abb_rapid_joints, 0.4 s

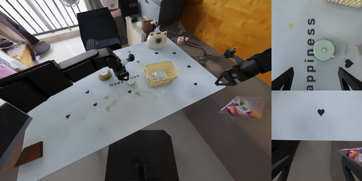R joints -70 80 88 -108 -82 -4 65, 466 -400 154, 15 7 -99, 42 -91 0, 81. L joints 55 -34 -70 87 60 -17 -67, 577 101 75, 14 -32 -94, -91 -42 0, 72. Torso joints 100. Base. Camera 217 24 502, 50 2 -87, -1 -100 -2
T_ROB_R: MoveAbsJ [-70.3,80.1,87.9,-108.2,-82.3,-4.4,64.9], vmax, fine, tool0;
T_ROB_R: g_MoveTo 81.4;
T_ROB_L: MoveAbsJ [54.5,-33.9,-70.2,87.2,60.3,-16.5,-66.6], vmax, fine, tool0;
T_ROB_L: g_MoveTo 72.0;
Set_torso [100.0];
Set_base [0.0,0.0,0.0];

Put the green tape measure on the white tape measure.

T_ROB_R: g_MoveTo 82.0;
T_ROB_L: MoveAbsJ [53.9,-32.8,-70.2,88.1,59.8,-13.8,-67.4], vmax, fine, tool0;
T_ROB_L: g_MoveTo 73.0;
